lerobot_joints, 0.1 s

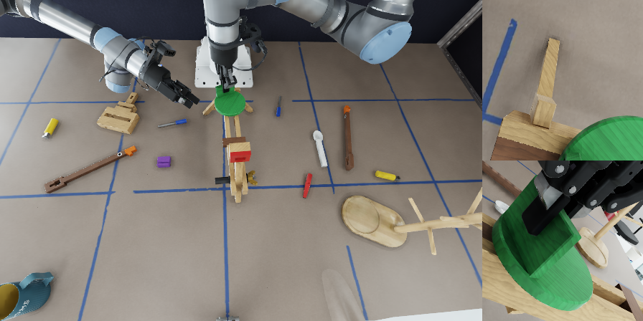R joints 14 -78 95 1 74 -28, 356 -94 171, 47 80 -37, 74 -14 65, 83. L joints -22 -141 -107 -66 -104 176, 318 7 203, 0 0 -100, 94 34 0, 11. Camera 807 5 703, -41 7 -91, 6 100 5
{"right_j1.pos": 14.0, "right_j2.pos": -77.9, "right_j3.pos": 95.0, "right_j4.pos": 1.0, "right_j5.pos": 73.9, "right_j6.pos": -28.5, "right_grip.pos": 94, "left_j1.pos": -21.7, "left_j2.pos": -140.9, "left_j3.pos": -107.1, "left_j4.pos": -65.7, "left_j5.pos": -104.2, "left_j6.pos": 175.8, "left_grip.pos": 13}

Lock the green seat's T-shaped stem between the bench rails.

{"right_j1.pos": 14.0, "right_j2.pos": -77.9, "right_j3.pos": 95.0, "right_j4.pos": 1.0, "right_j5.pos": 73.9, "right_j6.pos": -28.5, "right_grip.pos": 95, "left_j1.pos": -21.4, "left_j2.pos": -140.3, "left_j3.pos": -107.8, "left_j4.pos": -65.3, "left_j5.pos": -103.7, "left_j6.pos": 181.5, "left_grip.pos": 0}
